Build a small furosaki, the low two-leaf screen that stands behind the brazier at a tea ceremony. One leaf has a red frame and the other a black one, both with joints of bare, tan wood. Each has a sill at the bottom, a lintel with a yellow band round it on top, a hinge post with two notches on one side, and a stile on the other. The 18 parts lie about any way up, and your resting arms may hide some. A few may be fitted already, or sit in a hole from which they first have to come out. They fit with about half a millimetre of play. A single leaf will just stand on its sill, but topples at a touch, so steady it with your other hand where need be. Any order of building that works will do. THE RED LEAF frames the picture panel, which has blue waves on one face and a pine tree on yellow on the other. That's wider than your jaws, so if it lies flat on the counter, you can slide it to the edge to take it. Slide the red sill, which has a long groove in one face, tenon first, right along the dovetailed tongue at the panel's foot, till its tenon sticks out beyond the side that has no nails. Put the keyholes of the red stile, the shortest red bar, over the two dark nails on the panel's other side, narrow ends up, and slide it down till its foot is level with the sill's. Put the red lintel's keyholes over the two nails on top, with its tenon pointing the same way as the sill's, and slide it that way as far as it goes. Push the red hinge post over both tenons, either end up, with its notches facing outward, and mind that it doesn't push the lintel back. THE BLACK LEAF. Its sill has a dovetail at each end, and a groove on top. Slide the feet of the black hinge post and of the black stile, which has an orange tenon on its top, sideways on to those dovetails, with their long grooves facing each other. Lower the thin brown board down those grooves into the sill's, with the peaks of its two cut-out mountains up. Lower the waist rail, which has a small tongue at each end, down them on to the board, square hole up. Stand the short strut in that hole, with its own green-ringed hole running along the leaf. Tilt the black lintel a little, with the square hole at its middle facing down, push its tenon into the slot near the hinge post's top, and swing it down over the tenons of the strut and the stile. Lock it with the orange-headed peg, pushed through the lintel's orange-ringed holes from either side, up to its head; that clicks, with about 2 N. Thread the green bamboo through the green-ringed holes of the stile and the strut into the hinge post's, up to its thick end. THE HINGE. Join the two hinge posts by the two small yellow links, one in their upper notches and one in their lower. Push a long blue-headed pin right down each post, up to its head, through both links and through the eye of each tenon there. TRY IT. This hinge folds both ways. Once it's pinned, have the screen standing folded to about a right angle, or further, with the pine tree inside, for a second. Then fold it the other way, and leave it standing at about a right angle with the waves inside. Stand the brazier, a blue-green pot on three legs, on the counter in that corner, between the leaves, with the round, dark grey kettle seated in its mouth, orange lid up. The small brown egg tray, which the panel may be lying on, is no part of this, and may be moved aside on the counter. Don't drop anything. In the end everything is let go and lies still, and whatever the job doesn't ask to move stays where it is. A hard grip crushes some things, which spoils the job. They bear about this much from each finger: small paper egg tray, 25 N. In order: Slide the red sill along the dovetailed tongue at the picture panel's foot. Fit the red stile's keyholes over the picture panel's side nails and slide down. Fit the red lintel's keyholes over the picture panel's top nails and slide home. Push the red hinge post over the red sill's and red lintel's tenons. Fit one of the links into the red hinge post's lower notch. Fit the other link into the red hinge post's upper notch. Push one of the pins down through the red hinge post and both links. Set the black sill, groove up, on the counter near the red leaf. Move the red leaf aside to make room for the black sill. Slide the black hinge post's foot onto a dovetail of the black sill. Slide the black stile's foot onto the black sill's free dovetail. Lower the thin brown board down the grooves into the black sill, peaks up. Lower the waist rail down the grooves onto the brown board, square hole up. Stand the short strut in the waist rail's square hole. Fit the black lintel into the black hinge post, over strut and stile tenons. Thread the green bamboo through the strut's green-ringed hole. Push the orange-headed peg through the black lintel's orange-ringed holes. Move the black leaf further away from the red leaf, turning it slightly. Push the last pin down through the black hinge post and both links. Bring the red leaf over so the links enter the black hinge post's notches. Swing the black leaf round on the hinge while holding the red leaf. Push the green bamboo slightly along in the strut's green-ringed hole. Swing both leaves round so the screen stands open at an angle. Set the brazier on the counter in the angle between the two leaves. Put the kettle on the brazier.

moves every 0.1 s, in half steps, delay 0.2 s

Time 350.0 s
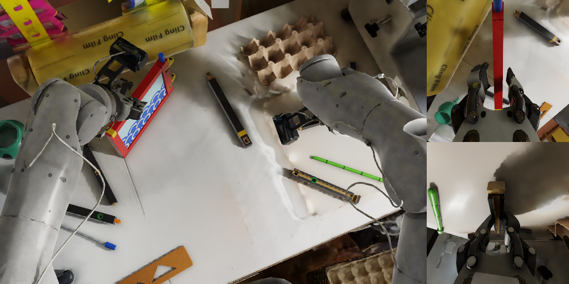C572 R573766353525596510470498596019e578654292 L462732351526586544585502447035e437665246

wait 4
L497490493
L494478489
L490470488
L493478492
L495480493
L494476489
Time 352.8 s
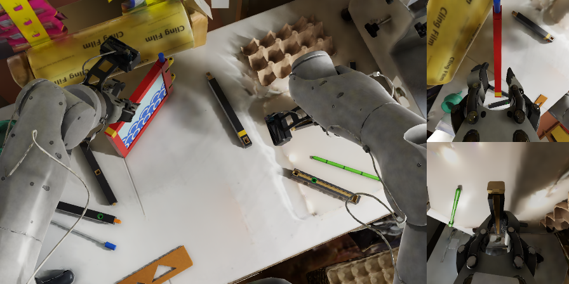C572 R566757349524597509470499595019e575648287 L460724347526586544585502447035e434659242

R437480472
R436484474502494498490
R434486473500494498490
R435490471
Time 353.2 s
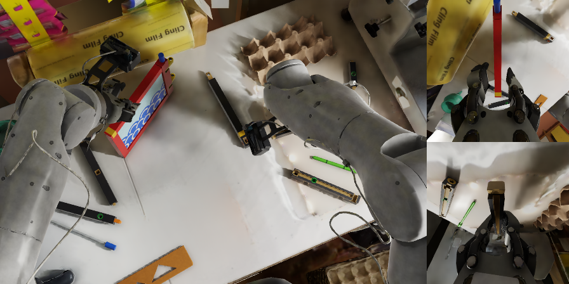C572 R553753343524596510468498595019e567644282 L460724347526586544585502447035e434659242

R434494473502494498490
R434494473502494498490
R435496469
R436496474502494498490
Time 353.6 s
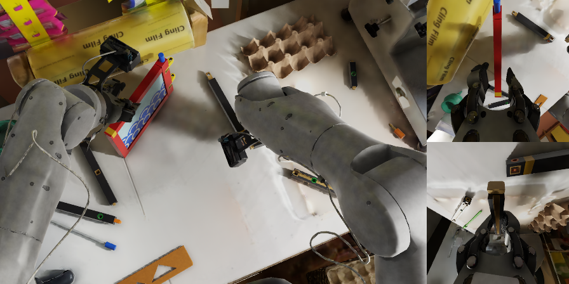C572 R540752337525596510466499594019e559643279 L460724347526586544585502447035e434659242

R434496473502494498490
R433498471e482508498
R434500473502494500490e490510506
R431504468
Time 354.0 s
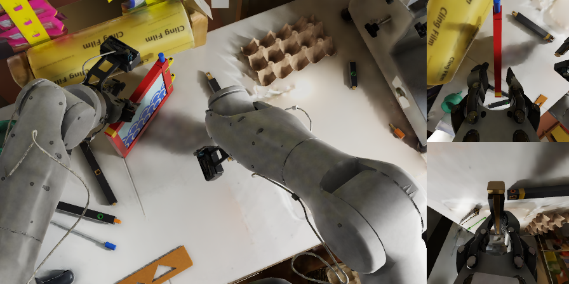C572 R528752331525596512464499593019e551644275 L460724347526586544585502447035e434659242

R433506469500496500490
R435510471e479522510
R435512471500494500490e488526518
R434518467
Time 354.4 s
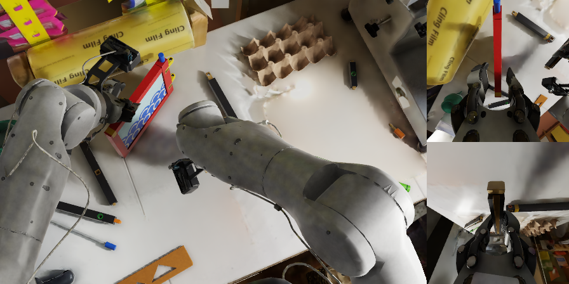C572 R517752326525596512462498592019e547646274 L460724347526586544585502447035e434659242

R437520470
R461514481e492526519
R465514484500496498490e501528525
R463516484
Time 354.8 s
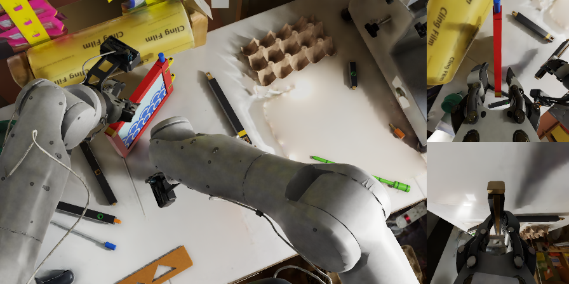C572 R504756319525596513459498591019e542651276 L460724347526586544585502447035e434659242

R459516481
R474510488
R481512492502498500490e506520520
R487514495e511524525
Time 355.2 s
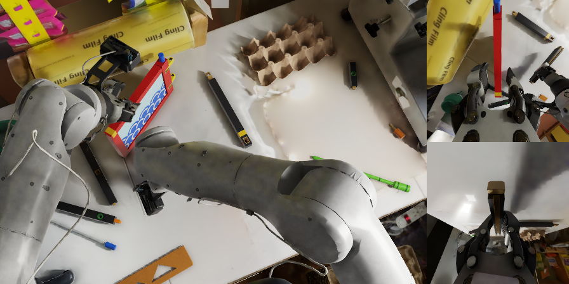C572 R497758316525596513459499591019e541656279 L460724347526586544585502447035e434659242

R486516489
R489512494
R489510495
R489508495500498500490e503518513
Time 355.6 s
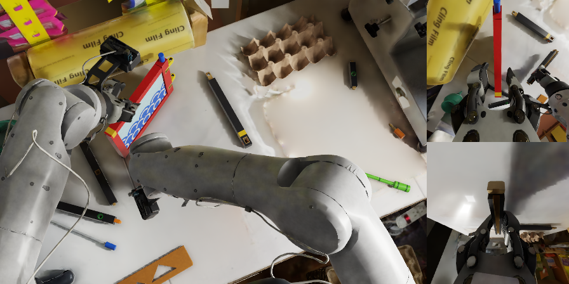C572 R495761315525596513458498591019e541660282 L460724347526586544585502447035e434659242

R489508495e507520516
R489510495
R494506499
hold
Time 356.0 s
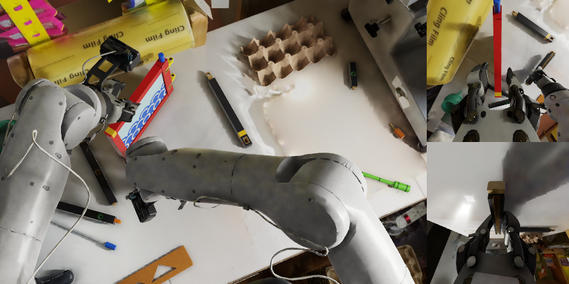C572 R493763314525596514457498590019e541662284 L460724347526586544585502447035e434659242

hold
hold
R498504500
R498510500
R498514500
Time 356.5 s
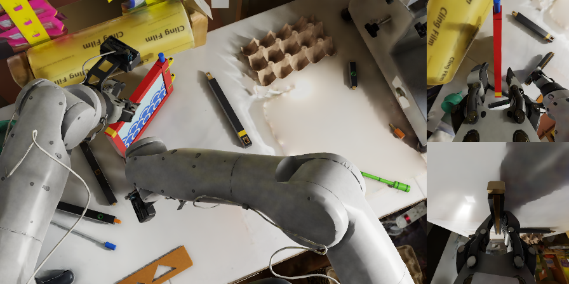C572 R493764314525596514457498590019e541663284 L460724347526586544585502447035e434659242

R500514500
R502508500e506512511
Re508508510
hold
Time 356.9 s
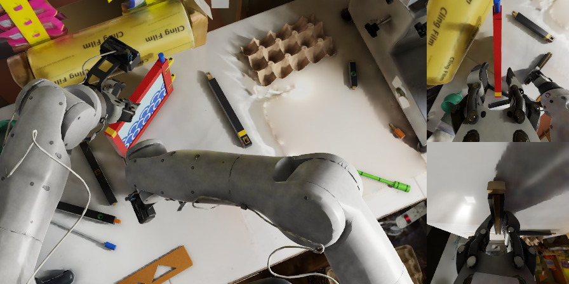C572 R493766314525596514457498590019e540665285 L460724347526586544585502447035e434659242

hold
hold
R500500500498500500514
R500500500498500500514
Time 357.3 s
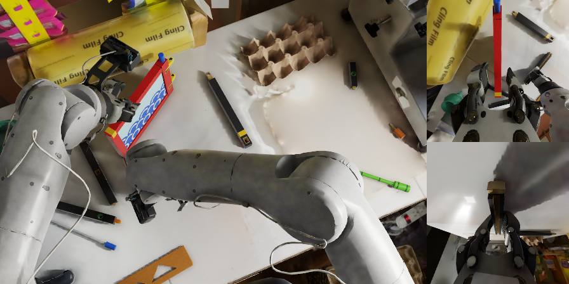C572 R493766314525596514457498590019e541666286 L460724347526586544585502447035e434659242

R500500502500500500511
hold
hold
hold
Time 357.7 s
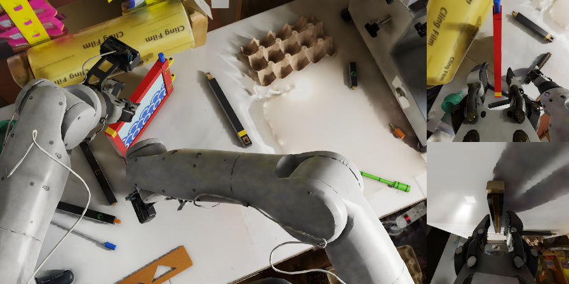C572 R493766314525596513457499590032e541666286 L460724347526586544585502447035e434659242

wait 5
R495480497
R489462495
R484450497502500502508
R485450495502500502508
R490470498502500500505
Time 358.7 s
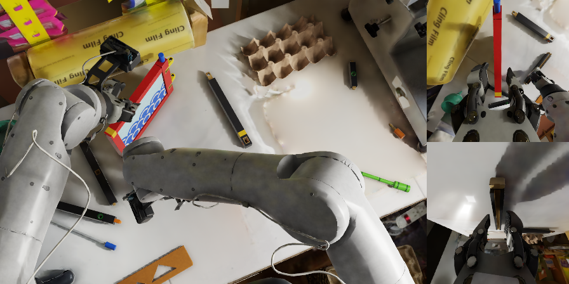C572 R492762313525596513457499590033e541664285 L460724347526586544585502447035e434659242

R496488501
hold
hold
hold
